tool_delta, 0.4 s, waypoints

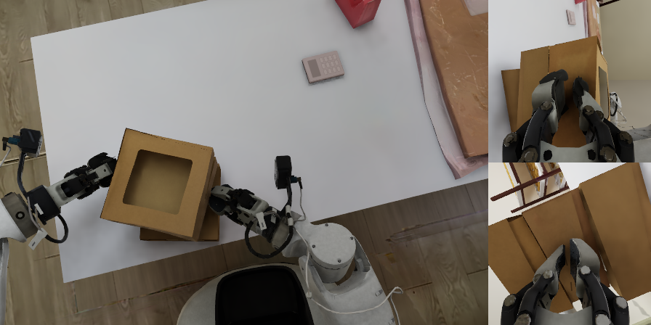R -56 769 111, -82 27 50, 7 92 -39, 6. L -237 694 147, 75 33 58, 45 -89 -7, 7. Camera 881, 0 98 22, 100 0 0

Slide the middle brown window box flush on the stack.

R501500496500500500501 L497467506500500500499
